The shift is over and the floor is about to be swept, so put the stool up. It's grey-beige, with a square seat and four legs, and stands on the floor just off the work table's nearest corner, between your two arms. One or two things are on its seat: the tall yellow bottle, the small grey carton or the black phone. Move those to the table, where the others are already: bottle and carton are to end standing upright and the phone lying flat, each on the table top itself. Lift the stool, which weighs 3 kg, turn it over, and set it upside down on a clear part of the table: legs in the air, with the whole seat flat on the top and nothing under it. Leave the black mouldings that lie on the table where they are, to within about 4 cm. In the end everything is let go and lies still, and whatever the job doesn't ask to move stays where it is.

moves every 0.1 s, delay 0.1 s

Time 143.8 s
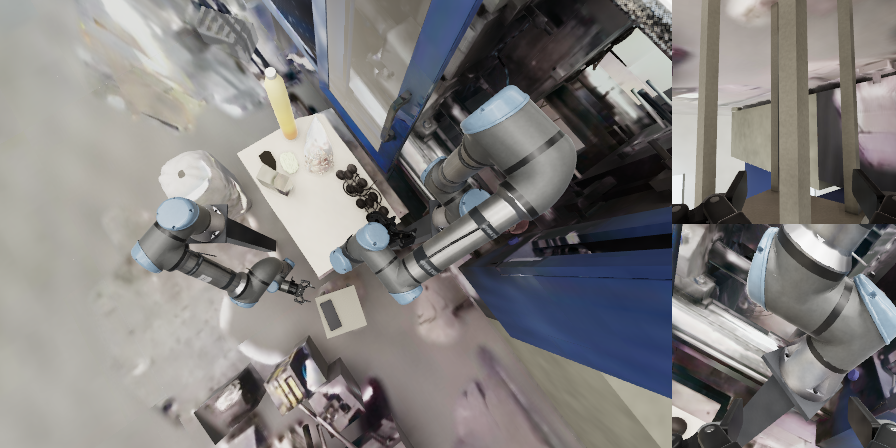C580 R564731288574550544566451443088 L468946205593523470531499595087

hold
R497503498500499500500
R490509491498498501500
R478519481496497503500
R462533467493495505500
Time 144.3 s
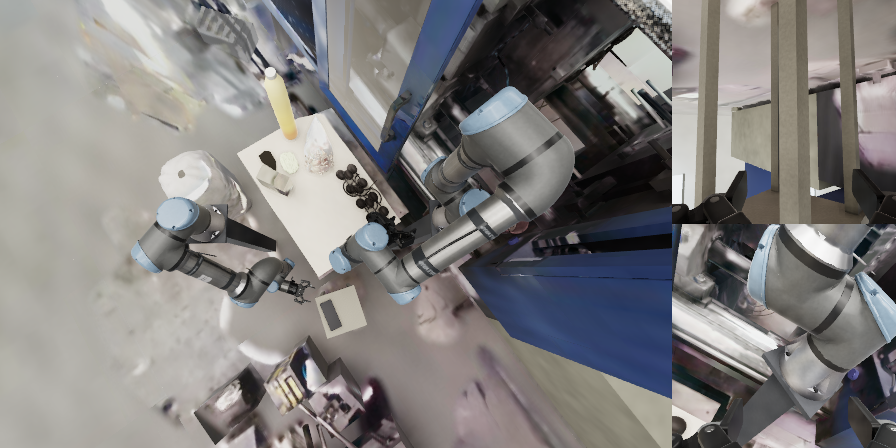C580 R563733287574551544567451444088 L468946205593523470531499595087

R447548453489492508500
R433565439486490509500
R421581425484488511500
R436566438487490509500
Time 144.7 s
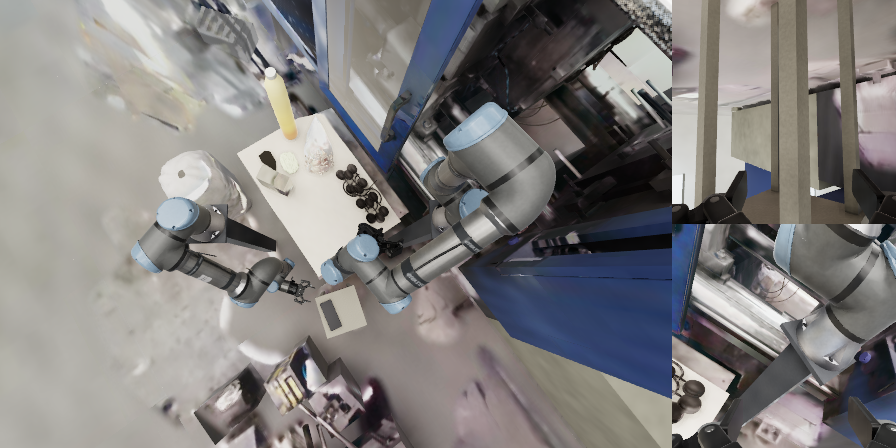C580 R550745275568559543573450453088 L468946205593523470531499595087

R430578429485488510500
R425592419484487512500
R440575433487489510500
R433592421484487511500
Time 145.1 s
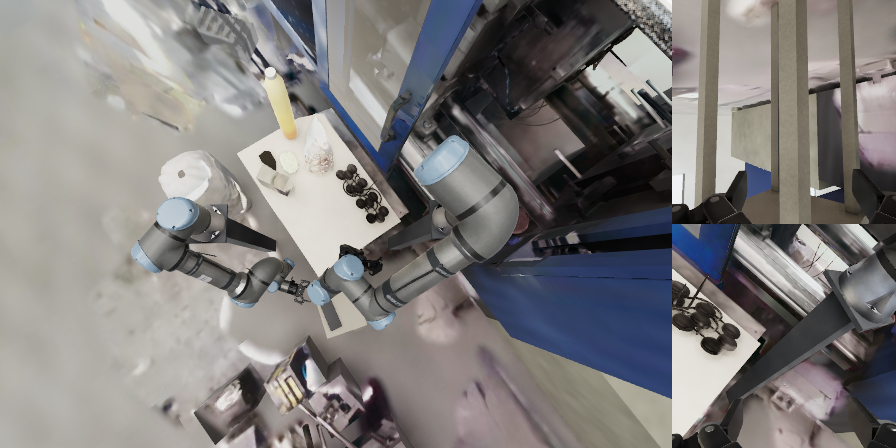C580 R533765258559570541581452467088 L468946205593523470531499595087

R451569441488490508500
R443589427485488510500
R437608414483485512500
R449591429486488511500
